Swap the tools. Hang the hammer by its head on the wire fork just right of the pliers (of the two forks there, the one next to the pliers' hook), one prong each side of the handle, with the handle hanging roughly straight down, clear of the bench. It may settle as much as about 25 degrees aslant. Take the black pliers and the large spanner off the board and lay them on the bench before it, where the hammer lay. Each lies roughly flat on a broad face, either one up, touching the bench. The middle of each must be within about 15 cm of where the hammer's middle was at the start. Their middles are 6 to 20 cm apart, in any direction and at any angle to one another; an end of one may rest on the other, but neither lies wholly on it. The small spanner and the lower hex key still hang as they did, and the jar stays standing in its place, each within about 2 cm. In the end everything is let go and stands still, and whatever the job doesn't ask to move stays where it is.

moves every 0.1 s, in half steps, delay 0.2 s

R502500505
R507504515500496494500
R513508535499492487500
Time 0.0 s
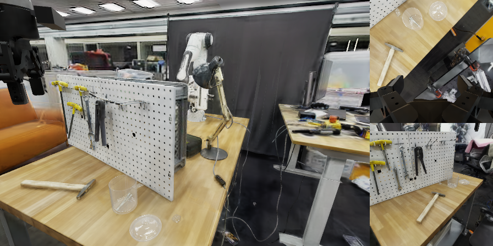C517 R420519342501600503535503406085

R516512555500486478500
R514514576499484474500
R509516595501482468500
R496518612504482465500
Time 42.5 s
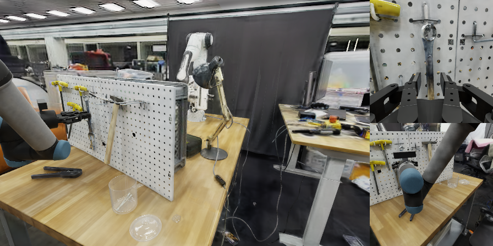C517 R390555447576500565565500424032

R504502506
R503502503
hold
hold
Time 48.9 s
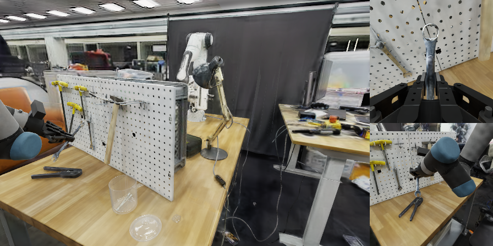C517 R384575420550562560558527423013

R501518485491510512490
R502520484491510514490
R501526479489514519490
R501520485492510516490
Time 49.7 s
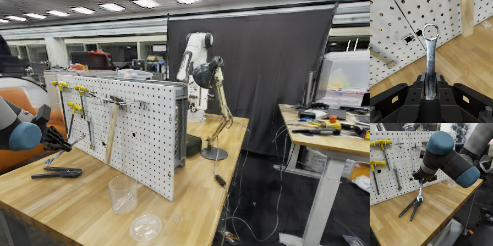C517 R383583413545578545542526413013

R502518488493510514490
R500520487492512516490
R503526482488516521490
R502518488493510514490
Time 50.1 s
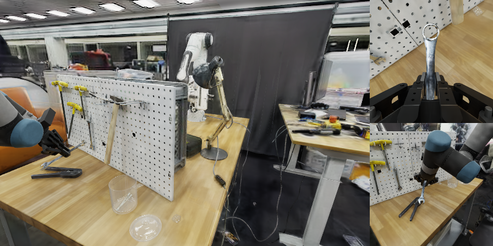C517 R384587411540583538534525409013

R504518489493510514490
R502520488490512515490
R503526482489514519490
R502516488493510514490
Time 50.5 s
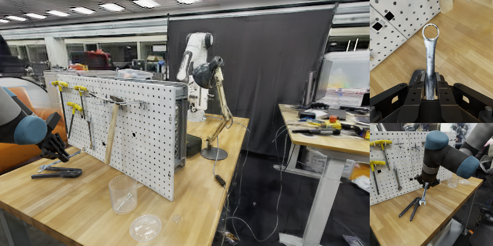C517 R384592407533590528523521405013

R502518488493510514490
R502520488490512515490
R502526484489514519490
R502518490493512514490
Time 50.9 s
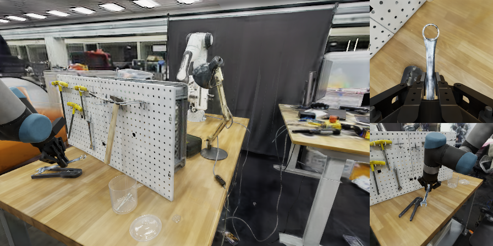C517 R384596404526594520515517403013

R502518488491512514490
R502520488490512515490
R502528484489514519490
R502522488492510516490
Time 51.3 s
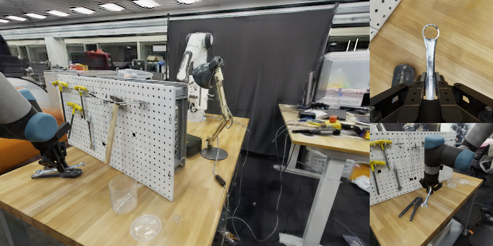C517 R384599401518598513506512401013

R502520488491510514490
R502520488491510514490
R500524487490512515490
R502524490492510516490
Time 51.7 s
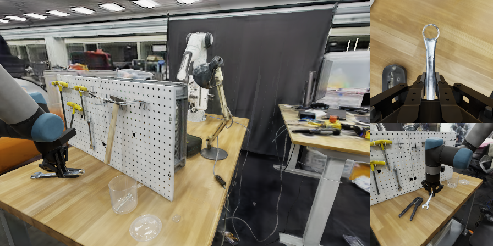C517 R384602399511599507500507400013

R502516494494508511490
R503516497496504505490
R503516499497502503490
R501520498
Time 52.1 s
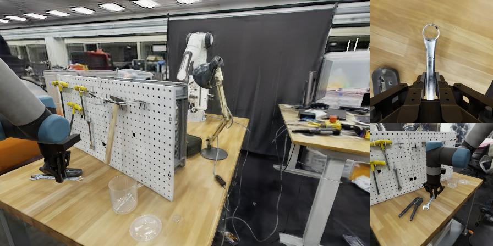C517 R384605397504600502494503400013

R500518500499502504490
R502516501
R502516501
R502514501499502502490
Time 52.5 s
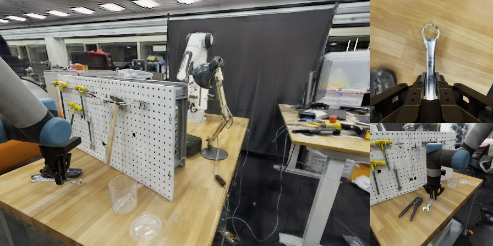C517 R384608397502600501494502400013

R501514498
R501514498
R501512498
R501512498497502501490
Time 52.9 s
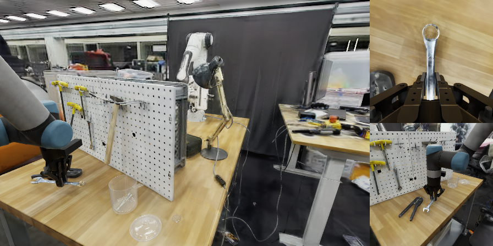C517 R384610397502600501493502400013

R501510498
R501512498
R502510501
R502510501
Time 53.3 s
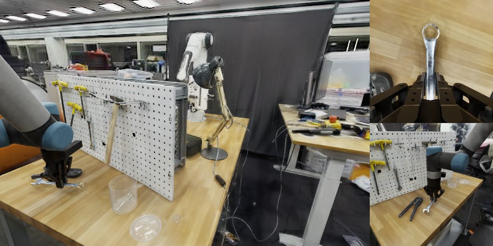C517 R384611396502600501492501400013

R501510498499502502490
R501510498
R501510498
R503510499
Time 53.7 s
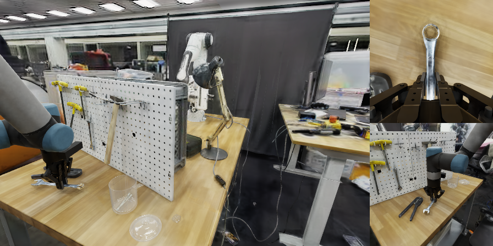C517 R384612396501600501492501400013

R501510498
R501510498499500504490
R501510498
R501508498
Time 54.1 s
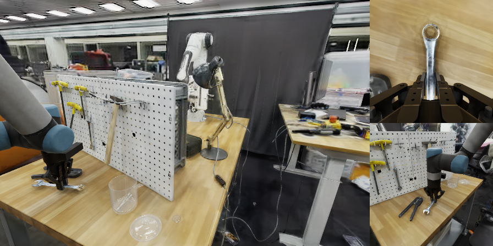C517 R384613396500600500492500400013

R500506500
R500504500
R500504500
hold
hold
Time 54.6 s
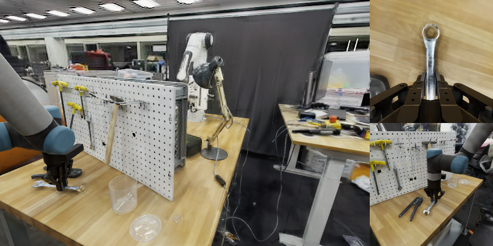C517 R384614396500600500492500400013

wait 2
R502500501500502500523
R502500501500500500523
R500498500500500500523
R500498500500500500514
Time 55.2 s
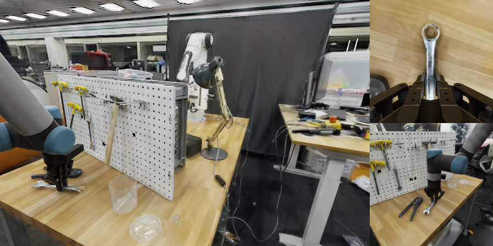C517 R384614396500600500491500400022

R500486500
R500474500
R500466500
R499464502
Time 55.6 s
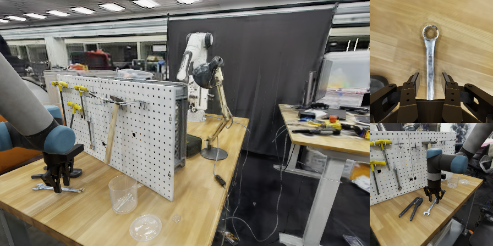C517 R384612396500600500491500400036

R499464502
R499464502
R500464500
R499462502
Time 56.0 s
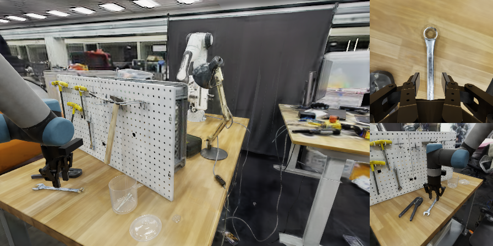C517 R384607396499600500491499400036

R499462502
R499462502
R499474502
R499486502
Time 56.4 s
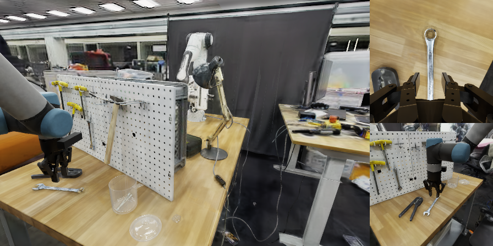C517 R384601396499600499491499400036

R499496502
hold
hold
hold
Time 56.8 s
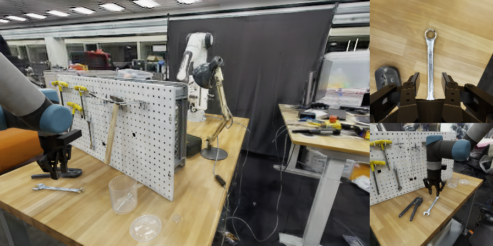C517 R384599396500600500491500400036

hold
hold
hold
hold
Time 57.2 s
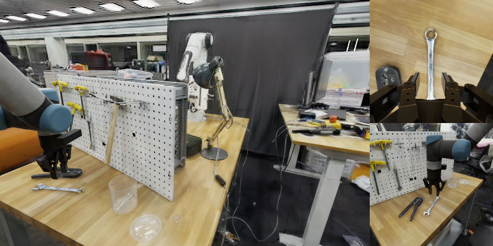C517 R384599396500600500491500400036

hold
hold
hold
hold
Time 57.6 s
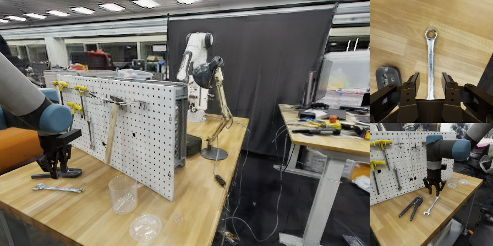C517 R384599396500600500491500400036

hold
hold
hold
hold
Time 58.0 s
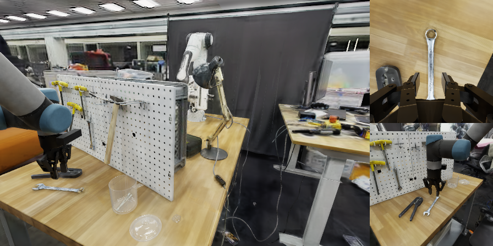C517 R384599396500600500491500400036

done
